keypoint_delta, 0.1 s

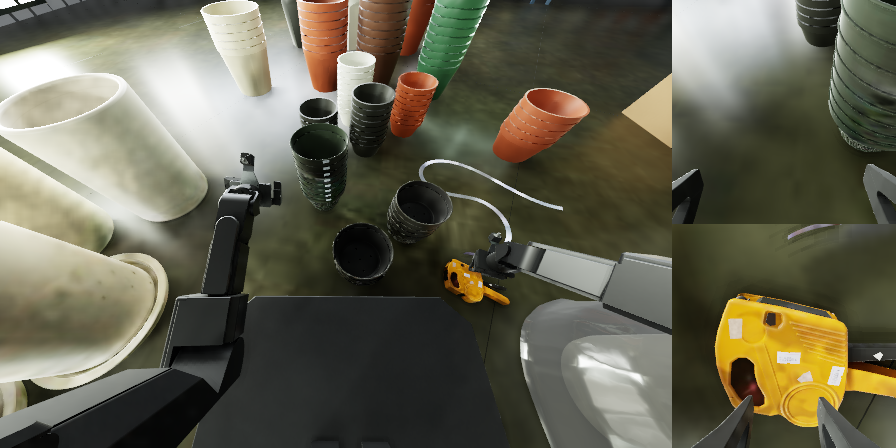R 496 661 193, 1 100 3, 94 0 -34, 41. L -235 438 396, -6 52 85, 99 14 -1, 99. Base. Camera 768, -1 86 50, 100 1 0

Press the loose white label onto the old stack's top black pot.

R501504498497501499505500495 L500500500496500500505501500 B500500500
